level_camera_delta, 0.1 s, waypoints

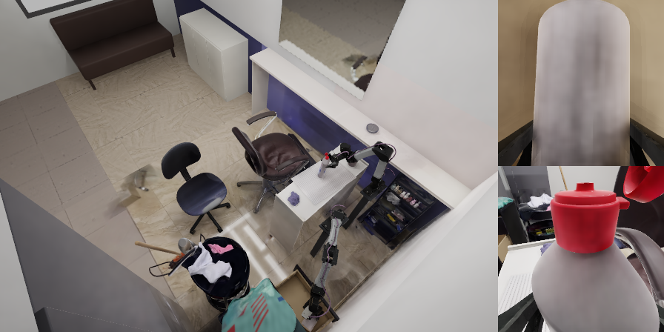R 582 1693 1206, -92 17 -36, -37 -1 93, 65. L 428 2069 213, 0 83 -56, -70 40 59, 71. Camera 2139, 0 82 57, 100 0 0

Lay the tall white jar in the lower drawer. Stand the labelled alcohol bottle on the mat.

R500500500499501499460 L503502490493498500458
